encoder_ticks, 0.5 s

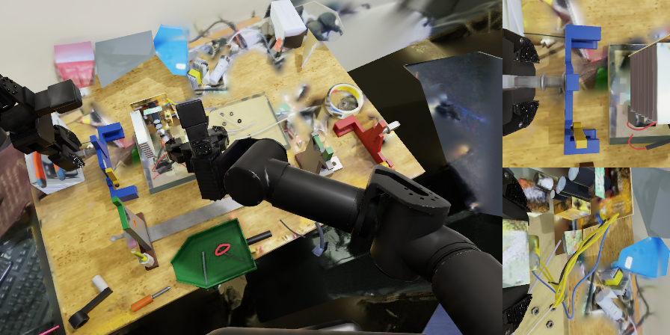R joints -52 -5 71 -65 -78 19 -50, 611 71 44, 74 11 -66, 13 -99 -3, 66. L joints 86 145 57 -47 40 8 -63, 586 331 92, 2 -19 -98, -99 -12 0, 14. Camera 157 24 823, 40 -9 -91, -21 -98 0
1456,1988,2851,1310,1159,2261,1477,66,3032,3703,2699,1515,2501,2145,1335,14

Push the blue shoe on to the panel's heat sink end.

1442,1976,2863,1290,1139,2243,1476,23,3032,3703,2699,1515,2501,2145,1335,0
